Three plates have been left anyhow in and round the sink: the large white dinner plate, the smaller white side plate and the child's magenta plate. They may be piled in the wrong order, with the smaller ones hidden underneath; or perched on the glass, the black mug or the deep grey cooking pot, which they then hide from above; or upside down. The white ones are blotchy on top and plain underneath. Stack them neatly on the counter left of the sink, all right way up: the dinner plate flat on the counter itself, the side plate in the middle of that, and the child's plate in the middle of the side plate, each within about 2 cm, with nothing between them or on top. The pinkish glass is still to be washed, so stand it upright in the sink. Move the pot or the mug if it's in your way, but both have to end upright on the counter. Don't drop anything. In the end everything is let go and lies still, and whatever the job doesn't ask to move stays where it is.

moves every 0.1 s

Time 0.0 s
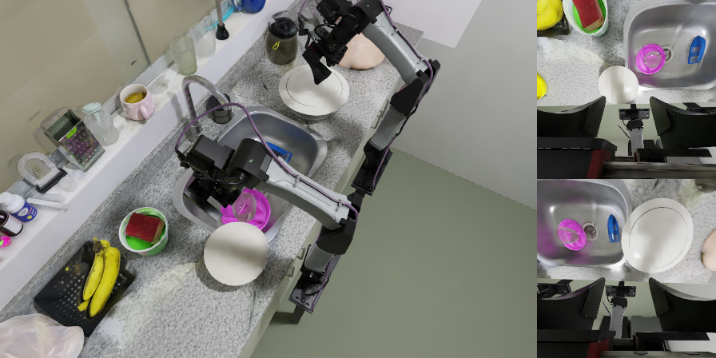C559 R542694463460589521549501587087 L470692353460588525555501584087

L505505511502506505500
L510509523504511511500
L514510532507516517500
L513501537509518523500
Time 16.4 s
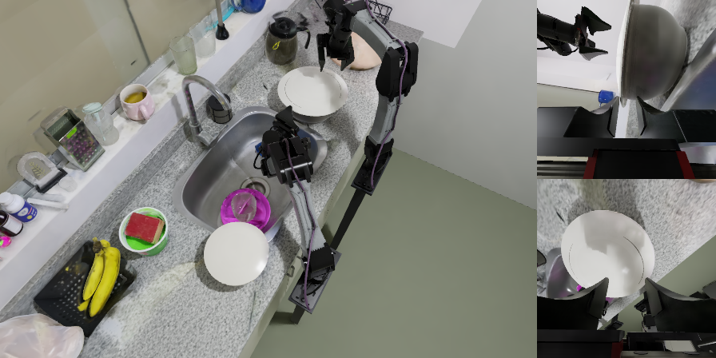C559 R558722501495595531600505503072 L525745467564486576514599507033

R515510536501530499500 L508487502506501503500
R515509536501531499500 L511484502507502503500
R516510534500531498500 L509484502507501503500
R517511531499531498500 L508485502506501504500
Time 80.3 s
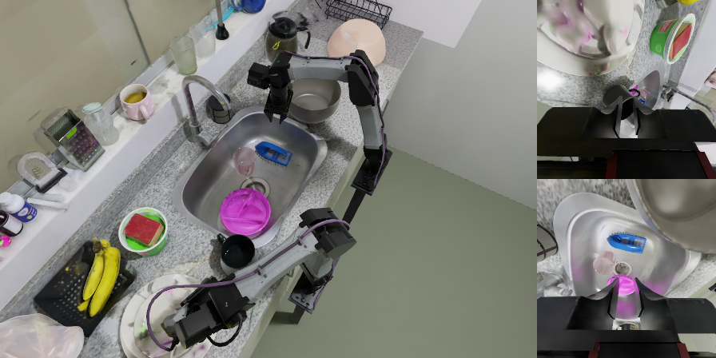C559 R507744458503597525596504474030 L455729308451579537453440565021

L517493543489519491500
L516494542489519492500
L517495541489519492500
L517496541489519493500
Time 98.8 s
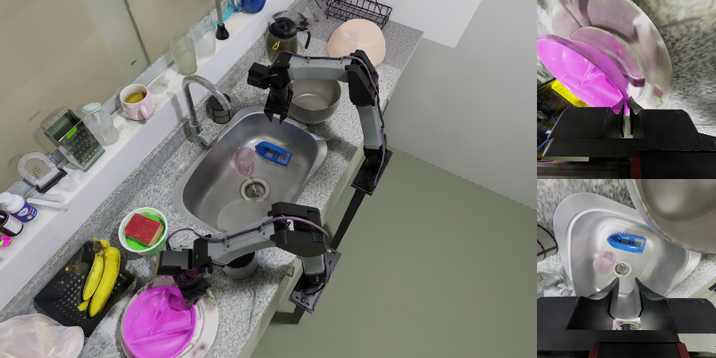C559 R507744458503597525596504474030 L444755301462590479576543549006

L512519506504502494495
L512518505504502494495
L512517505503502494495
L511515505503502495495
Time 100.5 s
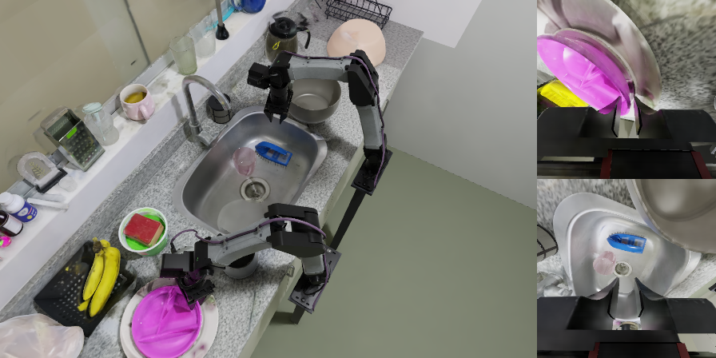C559 R507744458503597525596504474030 L447759302467593483578538549024

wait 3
L499498499
L497497497
L497497497
L497497498
L501488503
L505479506
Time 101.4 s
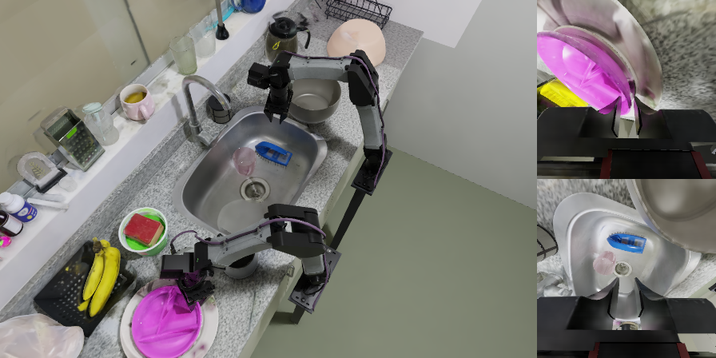C559 R507744458503597525596504474030 L447759302467593482578537550024

L507458508
L509438508
L511420511500500503520
L517416515500500502520
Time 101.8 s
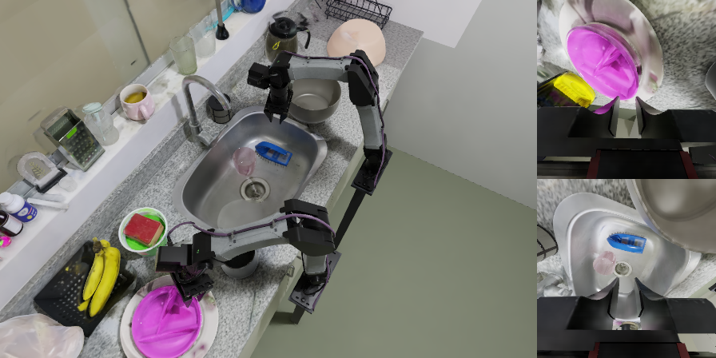C559 R507744458503597525596504474030 L447743303464592483578540549037

L520443513500499499512
L520471509500499496500
L519492505500498494500
L513495504500498496500
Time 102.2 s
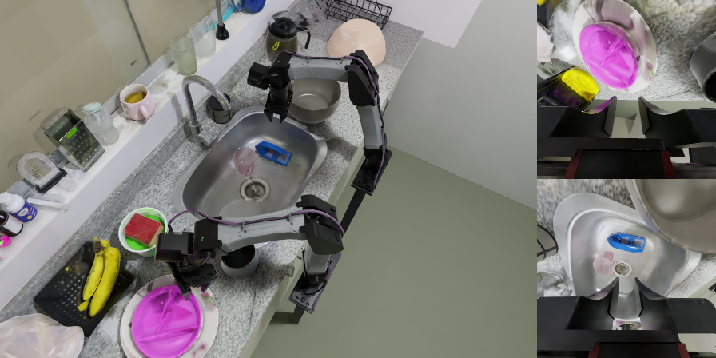C559 R507744458503597525596504474030 L451734305466593483579538549044

L507493503
L504492503
L502491503
L500492501
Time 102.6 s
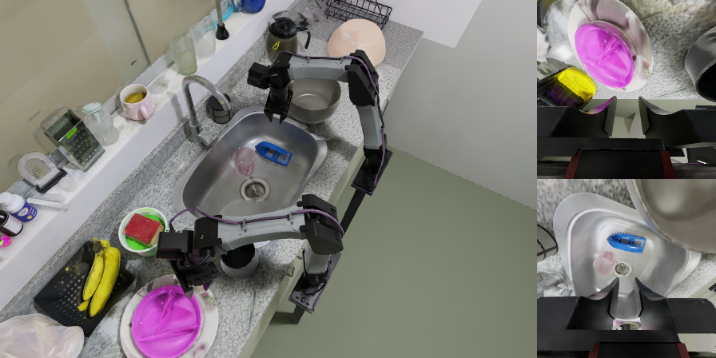C559 R507744458503597525596504474030 L452733306468593484579536550044

L500493499
L500495498
L500496498
L499497499
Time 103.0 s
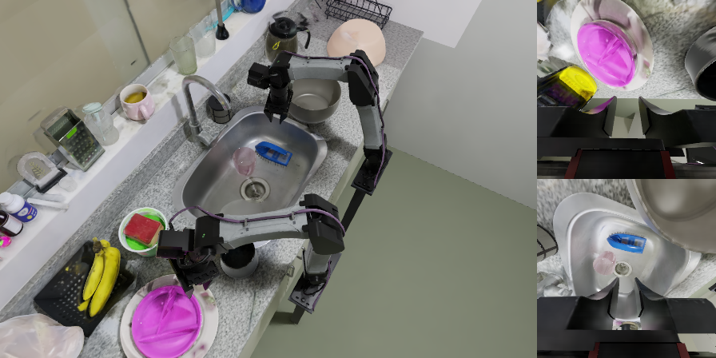C559 R507744458503597525596504474030 L452732306467593483578537550044

hold
hold
hold
hold
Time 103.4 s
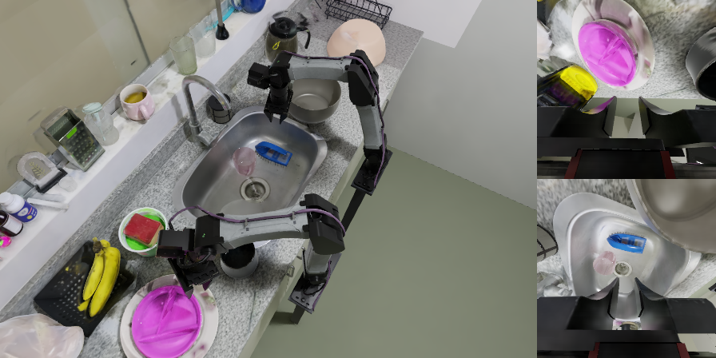C559 R507744458503597525596504474030 L452732306466593483578538550044

hold
hold
hold
hold
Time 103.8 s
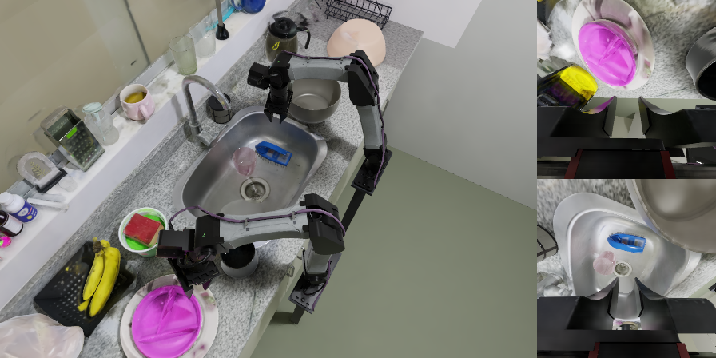C559 R507744458503597525596504474030 L452732306466593483578538550044

hold
hold
hold
hold
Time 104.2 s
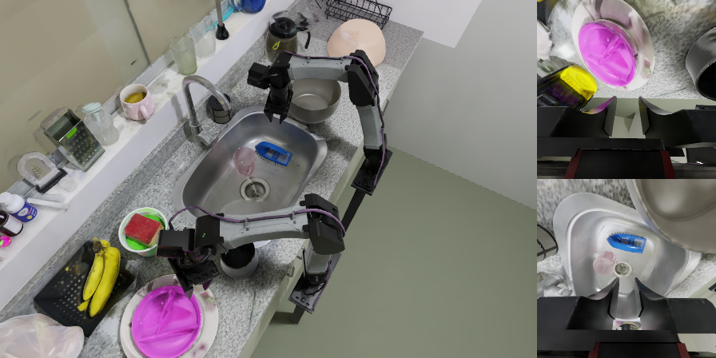C559 R507744458503597525596504474030 L452732306466593483578538550044

hold
hold
